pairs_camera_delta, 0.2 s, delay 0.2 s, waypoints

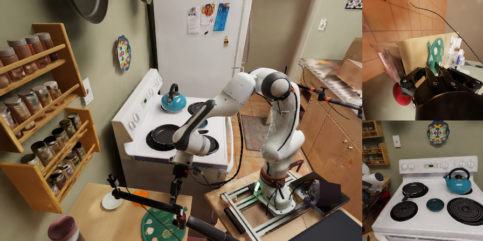R -37 369 908, -25 93 -28, -18 -33 -93, 24. Camera 847, 0 -82 -58

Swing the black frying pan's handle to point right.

position x=+15 y=-51 z=+17 rotation rx=+6.4 ry=+1.1 rz=-5.3 grip=-1
